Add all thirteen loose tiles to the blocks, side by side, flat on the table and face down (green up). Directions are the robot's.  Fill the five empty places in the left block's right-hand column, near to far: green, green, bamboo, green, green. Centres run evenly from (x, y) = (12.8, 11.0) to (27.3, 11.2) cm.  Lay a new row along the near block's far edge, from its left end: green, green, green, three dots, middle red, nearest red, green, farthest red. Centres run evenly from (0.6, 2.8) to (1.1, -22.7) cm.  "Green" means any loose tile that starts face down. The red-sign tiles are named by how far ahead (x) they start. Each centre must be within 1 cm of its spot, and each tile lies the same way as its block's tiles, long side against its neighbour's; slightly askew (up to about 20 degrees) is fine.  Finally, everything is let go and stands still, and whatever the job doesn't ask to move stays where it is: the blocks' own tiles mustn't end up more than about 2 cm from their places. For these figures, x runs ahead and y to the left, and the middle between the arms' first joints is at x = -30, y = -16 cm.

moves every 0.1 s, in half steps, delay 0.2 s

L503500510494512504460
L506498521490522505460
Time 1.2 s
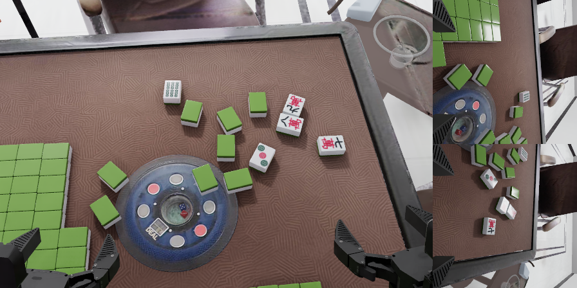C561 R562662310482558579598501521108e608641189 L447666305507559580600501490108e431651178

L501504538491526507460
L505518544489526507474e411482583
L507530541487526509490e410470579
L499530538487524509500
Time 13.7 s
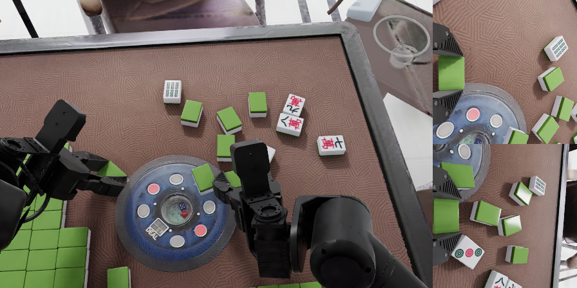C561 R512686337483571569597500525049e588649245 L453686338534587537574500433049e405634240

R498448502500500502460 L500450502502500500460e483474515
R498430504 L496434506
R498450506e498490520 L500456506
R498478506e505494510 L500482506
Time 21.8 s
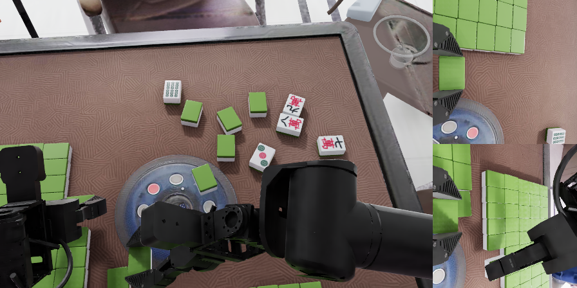C561 R467677292429570495493500600049e593625273 L442678319496587550600499508049e395633220

R488538495 L506538480
R490526495 L505526486
R496518496 L502516494
R500510498500500500514 L502508498500500500514
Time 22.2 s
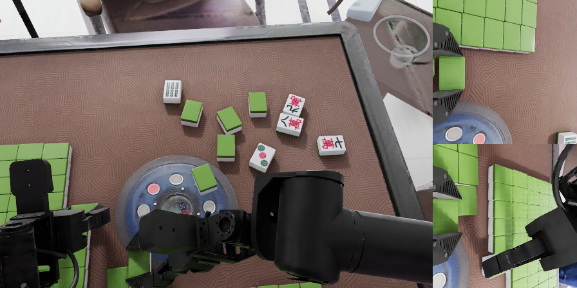C561 R465684293430571495492499600049e592627273 L442685318496587550600500508049e396634217

R500506498500500500509 L502506496500500500508
R500500500482500499508 L502498496499500516507
R500492502466500497500 L504490498497500534500
R501484510462502497500 L510486507497502538500
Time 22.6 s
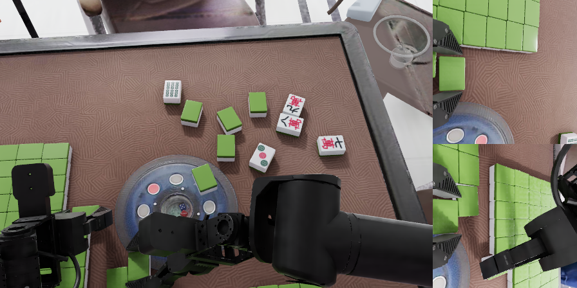C561 R465686292430571492492502600056e591627273 L441686317493587550600503509055e396635218

R501484508462502497500 L509488513497504538500
R502492496480502498500 L493496510496504520500e483464545
R501498482e501514490 L478500500498502506500
R502502470e505518484 L470502498
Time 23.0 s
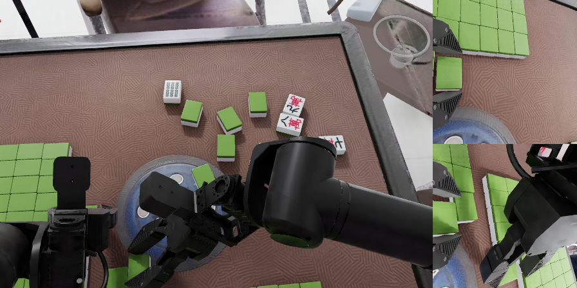C561 R465684291431568475492528596057e587626275 L441684318472583548596527508056e400636227

R502502474 L478504496
R503498488 L486498497e478472500
R502494494 L494492498e479472506
R502472504510500501500 L506472498501502490500
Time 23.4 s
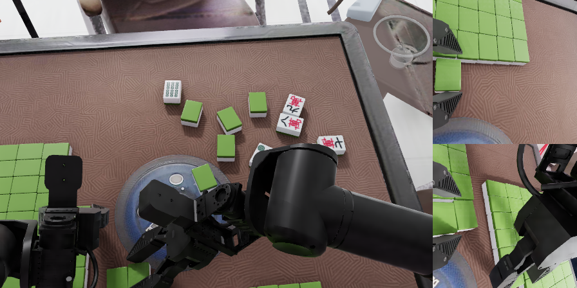C561 R465683287431568475492528596057e587628273 L437684318471583547595529508056e396631228

R501450508520500502500 L510452499502502480500
R500462506514498501500 L502462504503500488500
R500486502 L500488502
hold
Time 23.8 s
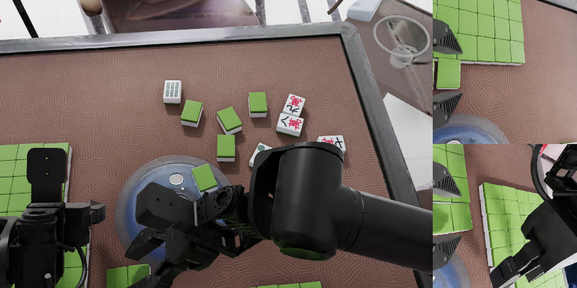C561 R466677287431569480492521598057e589627274 L438678318478585548598521508056e391625227

hold
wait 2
R504494504502498500506 L509492513502502498492
R507486511502496502506 L516480527504502498492
R514482527504494502505 L525480546504502496494
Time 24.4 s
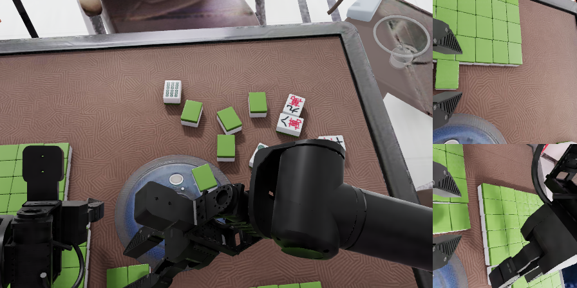C561 R466676288431569480491520598057e589625275 L438677319479585549598520508055e391624228

R521484538504494500500 L532484559504502496500e522504552
R527490544506496498500 L533488563504502496500e524500554
R527494544506496500500 L531490565504502498500
R527498542504494500500 L533496563504502498500
